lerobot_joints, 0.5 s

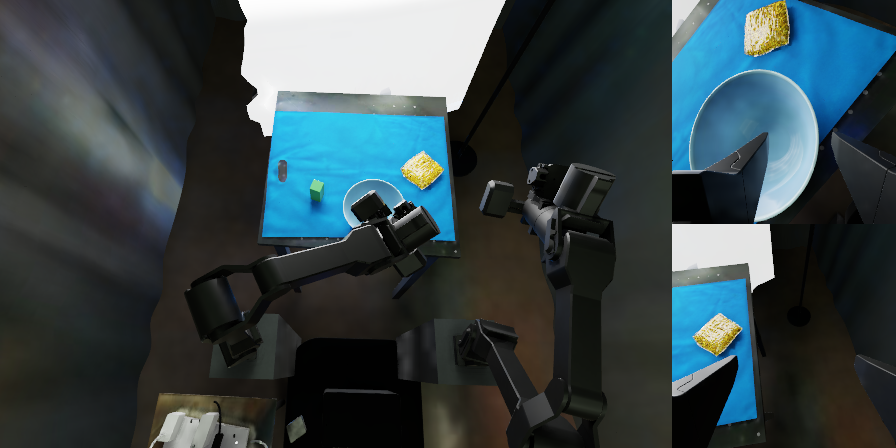R joints -13 54 54 -42 -2 -2, 283 -311 231, 73 -13 -68, -17 -99 0, 86. L joints -62 96 62 -24 -24 0, 255 -70 109, 59 -24 -77, -70 -63 -34, 44. Camera -47 57 878, 37 0 -93, 3 -100 1
{"right_j1.pos": -13.4, "right_j2.pos": 54.5, "right_j3.pos": 53.8, "right_j4.pos": -41.9, "right_j5.pos": -2.5, "right_j6.pos": -2.4, "right_grip.pos": 100, "left_j1.pos": -61.5, "left_j2.pos": 96.1, "left_j3.pos": 62.4, "left_j4.pos": -24.3, "left_j5.pos": -23.7, "left_j6.pos": -0.2, "left_grip.pos": 52}

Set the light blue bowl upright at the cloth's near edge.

{"right_j1.pos": -13.4, "right_j2.pos": 54.5, "right_j3.pos": 53.8, "right_j4.pos": -41.9, "right_j5.pos": -2.5, "right_j6.pos": -2.4, "right_grip.pos": 100, "left_j1.pos": -51.3, "left_j2.pos": 90.3, "left_j3.pos": 71.2, "left_j4.pos": -39.1, "left_j5.pos": -24.2, "left_j6.pos": -1.1, "left_grip.pos": 100}
